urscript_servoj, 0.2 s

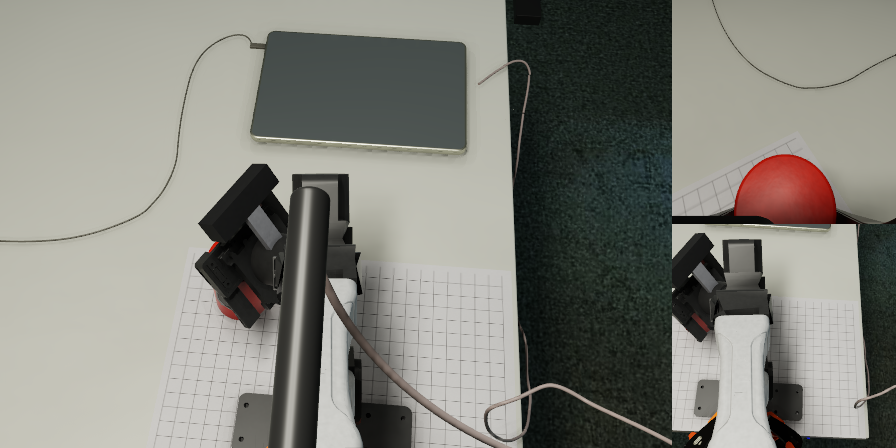R joints 5 37 19 -34 -42 -41, 159 107 60, 39 71 -59, 88 -48 0, 74. Camera -320 -43 926, 55 5 -84, 9 -100 0
servoj([0.0948, 0.6478, 0.3252, -0.5943, -0.7309, -0.7166])
rq_move(2)

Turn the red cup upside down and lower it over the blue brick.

servoj([0.0494, 0.5669, 0.3528, -0.7408, -0.6935, -0.7165])
rq_move(0)
